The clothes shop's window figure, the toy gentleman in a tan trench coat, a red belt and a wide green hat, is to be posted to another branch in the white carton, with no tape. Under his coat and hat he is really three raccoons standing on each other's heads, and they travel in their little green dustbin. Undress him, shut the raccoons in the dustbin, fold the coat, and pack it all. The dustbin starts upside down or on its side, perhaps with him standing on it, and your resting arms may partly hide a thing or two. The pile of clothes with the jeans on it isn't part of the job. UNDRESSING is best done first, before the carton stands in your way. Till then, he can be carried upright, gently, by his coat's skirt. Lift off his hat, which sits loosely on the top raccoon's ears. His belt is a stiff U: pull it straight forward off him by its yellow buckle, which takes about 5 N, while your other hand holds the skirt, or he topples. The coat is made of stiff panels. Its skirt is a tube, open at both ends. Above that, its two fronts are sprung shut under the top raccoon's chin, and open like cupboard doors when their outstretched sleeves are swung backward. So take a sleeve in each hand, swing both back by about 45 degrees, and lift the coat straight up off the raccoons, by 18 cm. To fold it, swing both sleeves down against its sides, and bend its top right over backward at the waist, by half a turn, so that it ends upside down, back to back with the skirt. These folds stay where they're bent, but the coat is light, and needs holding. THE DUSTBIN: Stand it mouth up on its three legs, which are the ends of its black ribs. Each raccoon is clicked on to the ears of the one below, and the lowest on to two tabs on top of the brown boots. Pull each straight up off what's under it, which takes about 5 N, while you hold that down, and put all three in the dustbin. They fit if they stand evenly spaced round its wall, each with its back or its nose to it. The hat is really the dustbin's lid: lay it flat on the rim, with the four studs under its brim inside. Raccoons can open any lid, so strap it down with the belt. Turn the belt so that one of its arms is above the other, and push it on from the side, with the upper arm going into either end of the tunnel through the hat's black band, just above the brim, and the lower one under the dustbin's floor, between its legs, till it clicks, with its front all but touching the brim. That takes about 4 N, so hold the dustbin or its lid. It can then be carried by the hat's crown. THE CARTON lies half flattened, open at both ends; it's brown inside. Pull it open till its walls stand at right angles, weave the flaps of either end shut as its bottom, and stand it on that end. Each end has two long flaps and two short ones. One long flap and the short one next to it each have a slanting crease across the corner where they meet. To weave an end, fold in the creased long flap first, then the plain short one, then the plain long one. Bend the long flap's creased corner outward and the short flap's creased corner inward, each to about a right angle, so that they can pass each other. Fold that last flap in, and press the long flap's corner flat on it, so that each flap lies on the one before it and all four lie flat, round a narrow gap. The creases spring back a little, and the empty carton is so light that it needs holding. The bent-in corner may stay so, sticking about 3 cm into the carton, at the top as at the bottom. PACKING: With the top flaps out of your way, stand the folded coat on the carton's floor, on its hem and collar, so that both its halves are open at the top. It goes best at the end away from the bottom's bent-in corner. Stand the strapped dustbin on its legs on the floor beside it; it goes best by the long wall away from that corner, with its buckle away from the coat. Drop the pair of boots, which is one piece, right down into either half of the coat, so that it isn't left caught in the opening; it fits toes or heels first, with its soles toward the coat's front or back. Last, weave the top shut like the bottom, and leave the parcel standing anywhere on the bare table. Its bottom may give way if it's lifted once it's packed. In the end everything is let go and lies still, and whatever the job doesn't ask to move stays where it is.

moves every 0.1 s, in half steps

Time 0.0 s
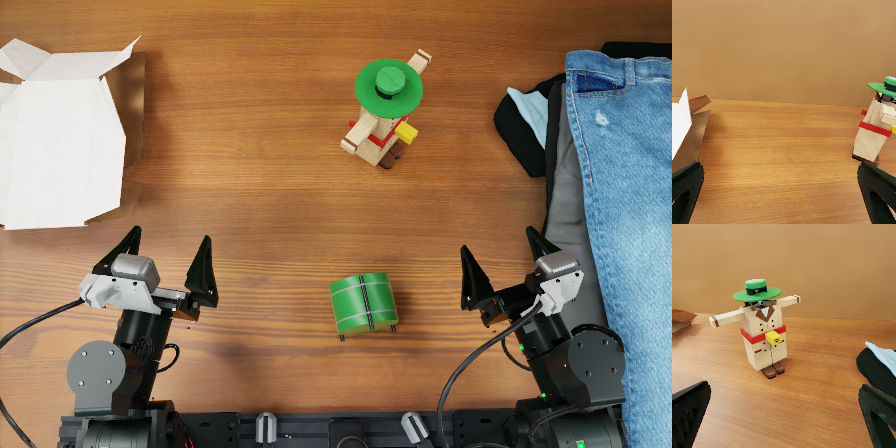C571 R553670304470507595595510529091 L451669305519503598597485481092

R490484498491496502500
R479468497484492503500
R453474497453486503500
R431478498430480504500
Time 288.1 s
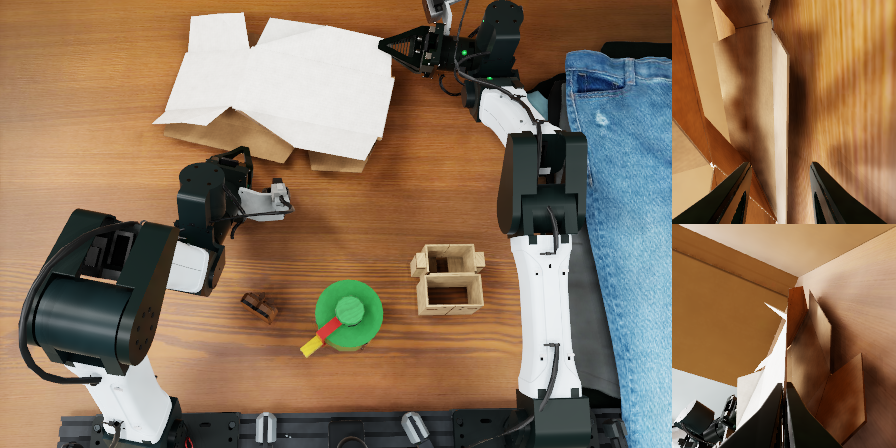C571 R520695394401502516508593536002 L466709350520548586488588454036

R498504504 L517478530510494494500
R497504503 L516478526509496495500
R497504503 L514486517505496496500
R498504504 L513490515
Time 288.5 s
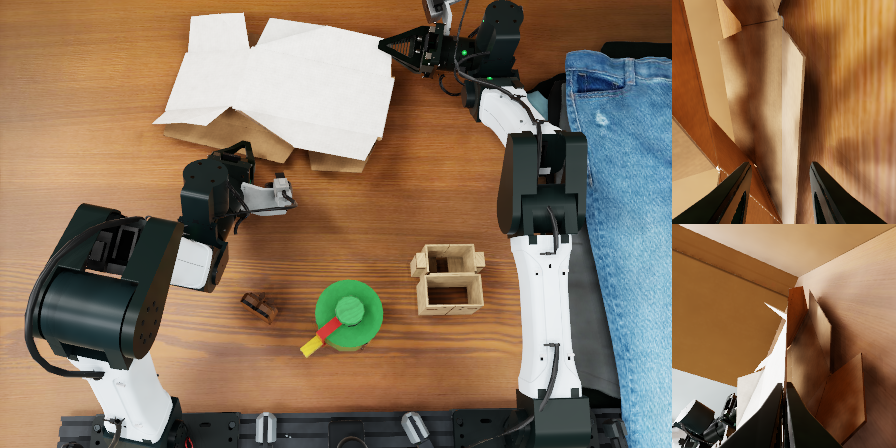C571 R520695394401502516508593536002 L467708352519546587489589456036

R497504503 L515490521
R497504503 L515488527
R498504504 L518484534503498495500
R498504504 L520484536
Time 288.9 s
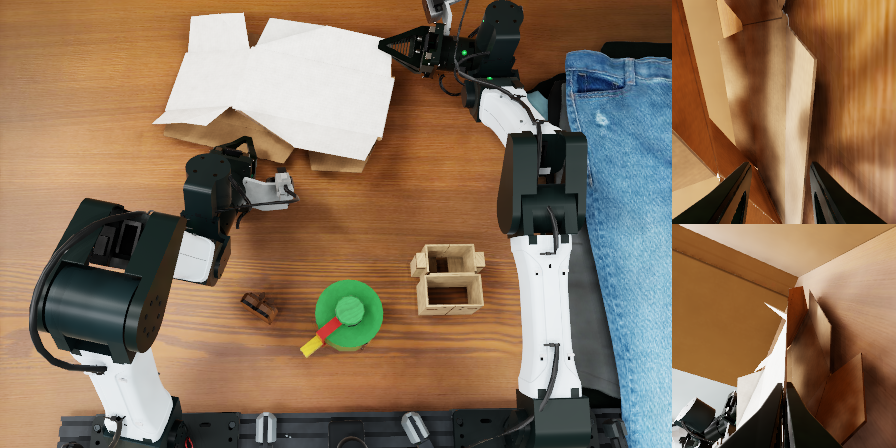C571 R520695394401502516508593536002 L467709355519546587489589456036

R497504503 L520486536
R498504504 L520488536
R497504503 L518486531
R498504504 L517484527
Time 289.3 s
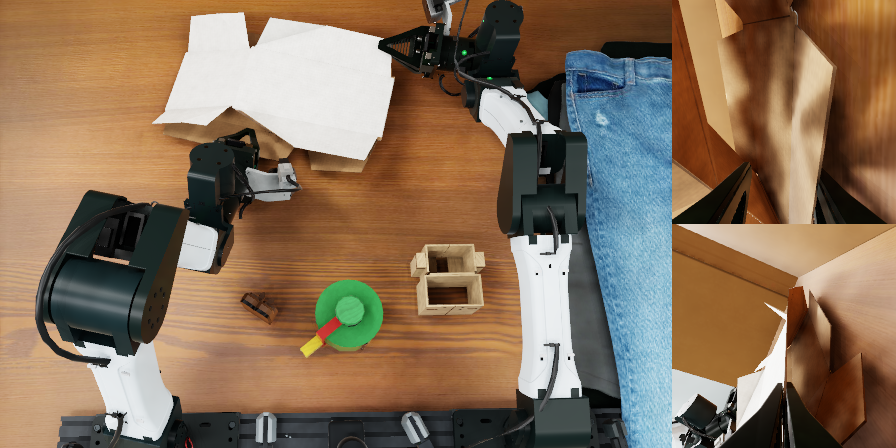C571 R520696394401502516508593535002 L468709359519546587489589455036

R498504504 L517482520505498496494
R498504504 L515480518506498495494
R497504503 L517478520506498495488
R498502504 L517476520509498495490
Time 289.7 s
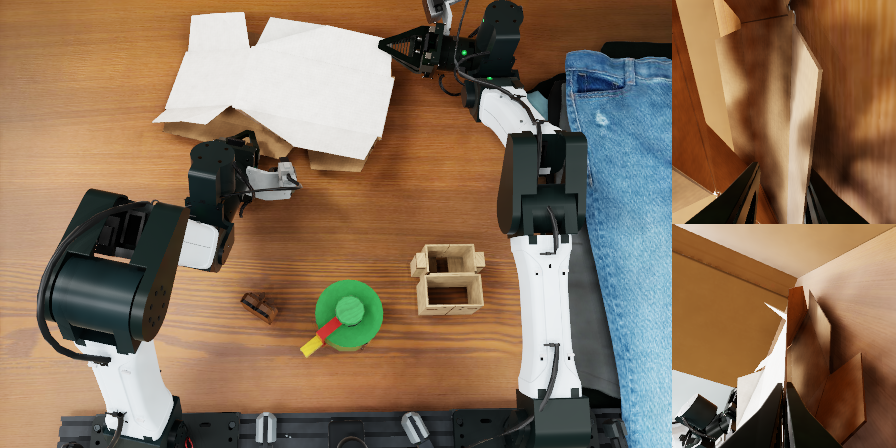C571 R520696395401502517508593535002 L468709359518547586489588454023

R497502503 L518476521509498495488
L517478520508500494488
L519476520508500494490
L519472520510500494493
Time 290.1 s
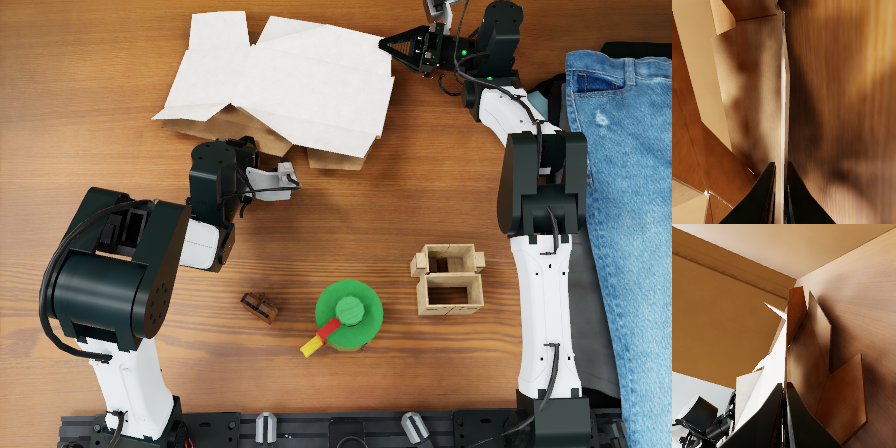C571 R521696395402503517509593535002 L468710359517547586489588454005

L509490505503502495495
L501508492496504498500
L502508490495504497500
L508506491496504495500
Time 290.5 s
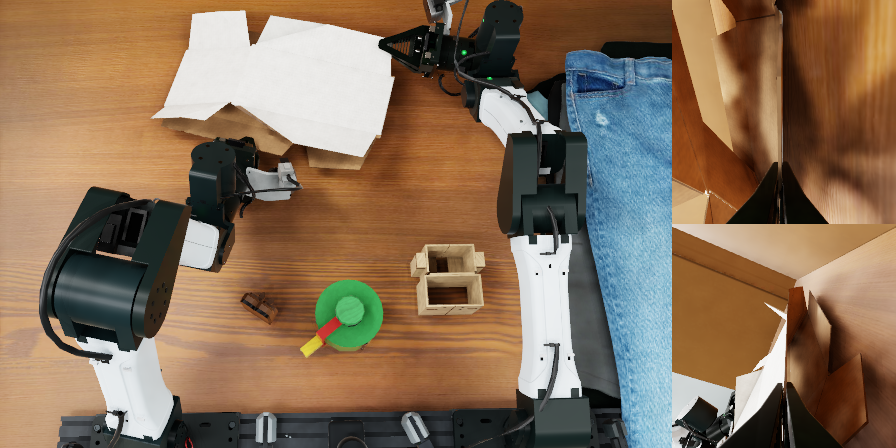C571 R521696395402503518509593535002 L468710359517547586488588454003

L508506491496504495504
L508506491496504495500
L508506491496504495500
L508506491496504495500
L508506491496504495500
L508506491496504495500
L508506491496504495500
L509506492496504495500
L509504492497504497500
L509504492
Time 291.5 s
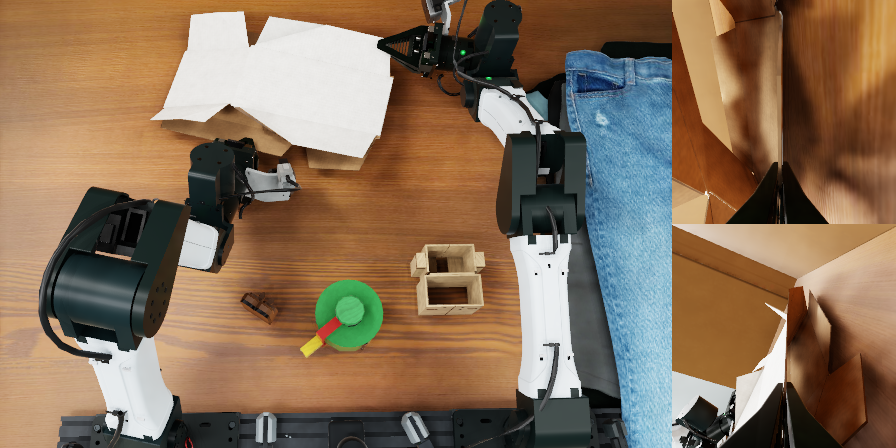C571 R520696395401503517508593535002 L467711359517547586488588454003

L508504494
L509504495
L509504495
L509504495
L509502495
L509502495
L509502495
L509504495
L509502495
L507502496
R500480503503502500498 L510498497
R497460503507502502498 L513492497502504496500
R493450501507502502498 L519482497505502496500
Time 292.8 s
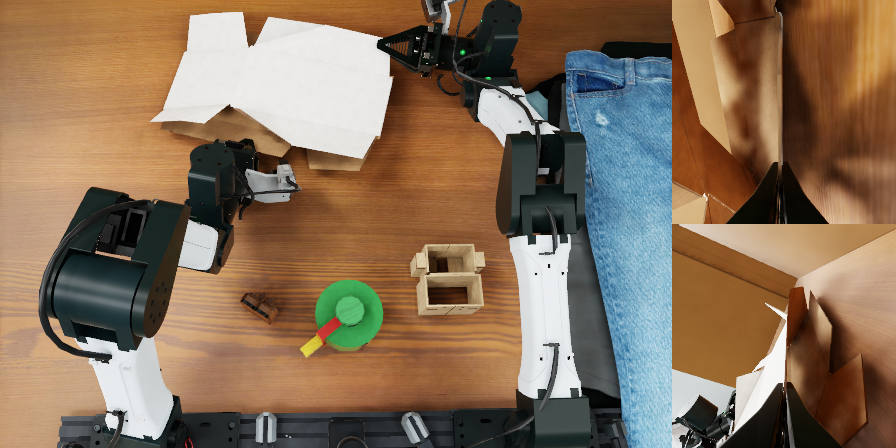C571 R520695395401502516508593537002 L467711358518548586488588454003

R490444501 L523472496506502495500
R487440500 L518468500508500494500
R484430500 L517468502509498495500
R480422501 L520470502509498495500
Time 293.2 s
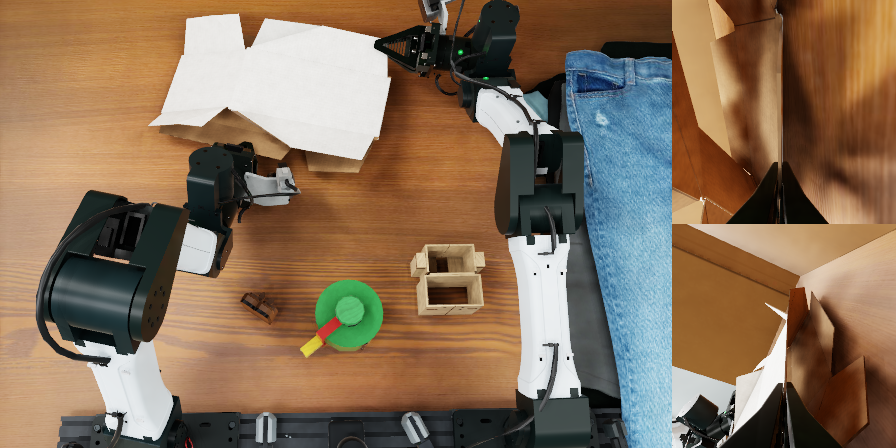C571 R519695394401502515507593537002 L467711357518548586489588454003

R476412502 L520470502509498495500
R470398504506504501498 L521470503509500495500
R465384508510506502498 L522468505509500495500
R462372511517506502498 L524466506510500497500
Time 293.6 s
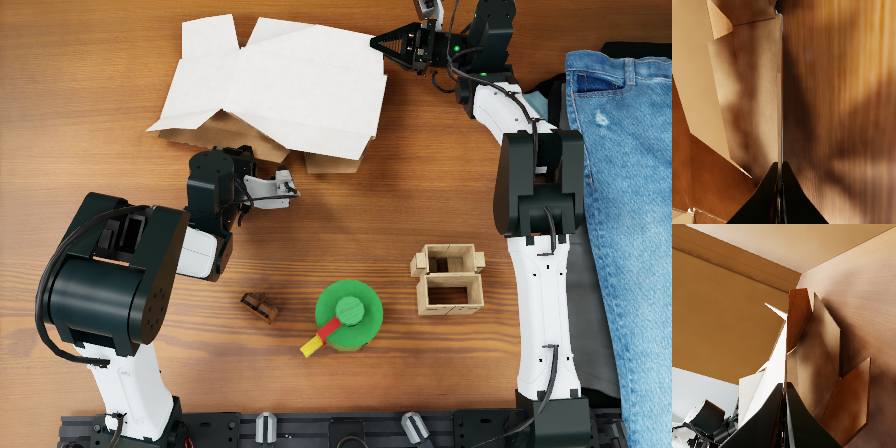C571 R516692393401503514507594534002 L467711356517548586490588453003

R461364512520506502498 L524466506510502497500
R456364510520506502498 L525466505510502497500
R456368510521508503498 L525468505510502497500
R458376509518508503498 L528468505510502497500
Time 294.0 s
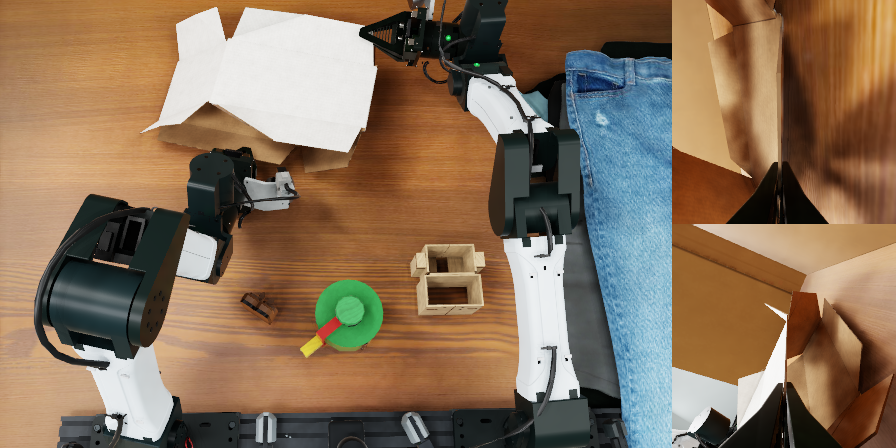C571 R512687394401503513507593535002 L467711355516548586490587453003

R458382509517508504498 L529468504510504497500
R455390509514508504498 L529468504510504497500
R455398509511508504498 L529468504509504495500
R454416510507508502498 L531468503509504495500
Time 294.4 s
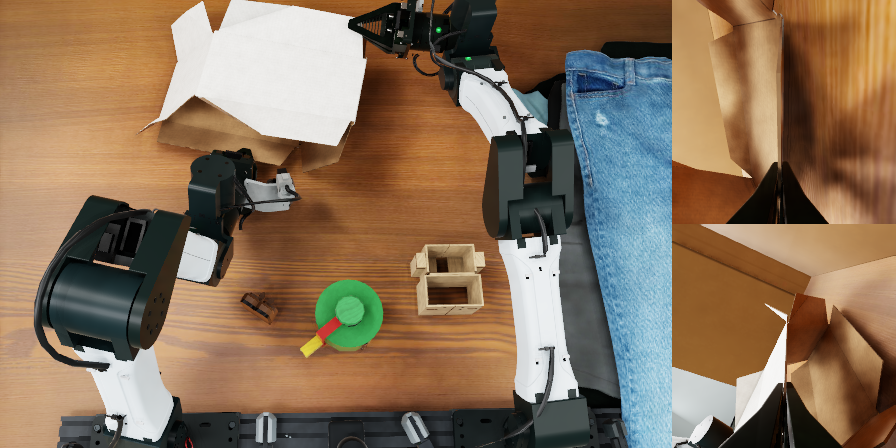C571 R508683394401502513507593537002 L467711354515548586490588453003

R454432510504508502498 L531468503509504495500
R452434511507508502498 L531468503509504495500
R454438510507510502498 L531468503509506495500
R455446512505510503498 L531468503510506497500
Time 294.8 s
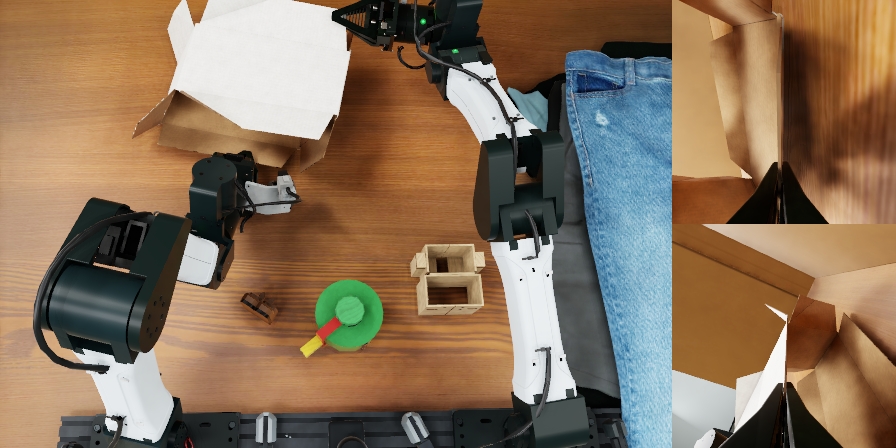C571 R500678395401502513507592538002 L467711353515549586490587452003

R459452513504508502498 L529468504512506495500
R460456515503508503498 L531468506510506494500
R463462515504508502498 L528468508509504495500
R470468517504508502498 L521484506506506498500
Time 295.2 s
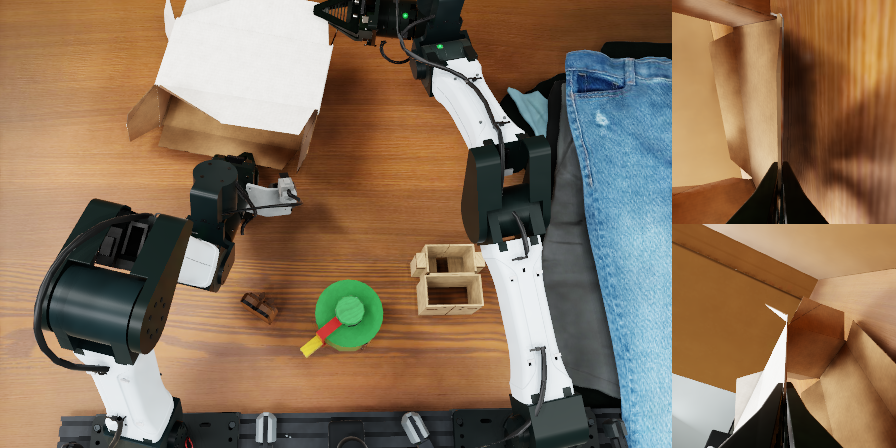C571 R494675395401502513507592538002 L467711352515548586490587453003

R472470516503508503498 L514502504500508500500
R477470514505508503498 L514500504500508500500
R486474514503508503498 L515500506502508499500
R495492512496508501498 L517500504502508499500
